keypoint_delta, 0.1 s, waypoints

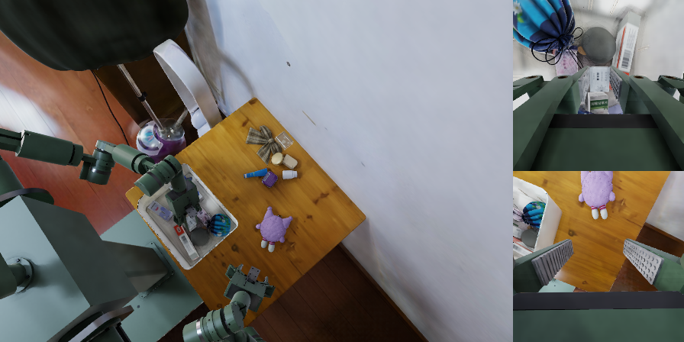R -7 1067 -27, 11 97 23, 90 0 -43, 78. L -235 1189 144, -1 93 -36, -72 -26 -64, 29. Camera 1239, 0 96 28, 100 0 0

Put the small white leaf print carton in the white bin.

R500500500496501501505499498 L500501500489497491510505510
